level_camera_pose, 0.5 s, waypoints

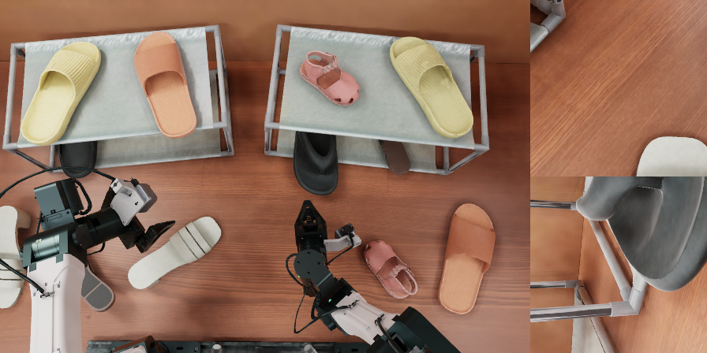R 98 873 174, -4 32 95, 12 94 -31, 36. L -223 777 162, 62 64 45, 62 -4 -79, 93. Camera 969, 0 96 28, 100 0 0
R525718294496532595512594469036 L444694291562564545562496421093

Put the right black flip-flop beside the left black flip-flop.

R530723289503537593501593463036 L449689290566561543555499416093
